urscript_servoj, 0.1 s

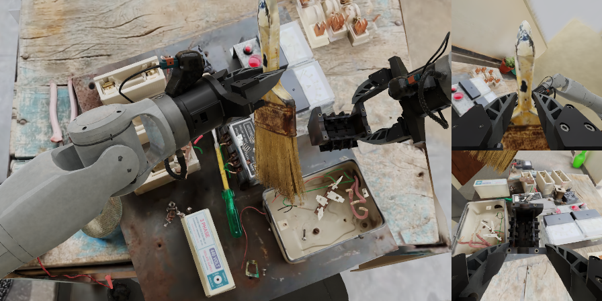R joints -140 2 117 -88 45 -10 65, 348 -353 120, 13 65 -75, 98 -18 1, 64. L joints 14 -58 -2 -102 -122 13 2, 418 -190 290, 20 -96 -22, -64 -29 71, 28. Camera 149 -19 946, 27 -10 -96, -35 -94 0
servoj([-2.4440, 0.0427, 2.0487, -1.5377, 0.7861, -0.1750, 1.1431]) # right
rq_move(49) # right
servoj([0.2492, -1.0082, -0.0424, -1.7789, -2.1217, 0.2253, 0.0327]) # left
rq_move(165) # left

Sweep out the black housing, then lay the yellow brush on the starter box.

rq_move(182) # right
servoj([0.2923, -1.0829, -0.0630, -1.6929, -2.0626, 0.2083, -0.0669]) # left
rq_move(255) # left
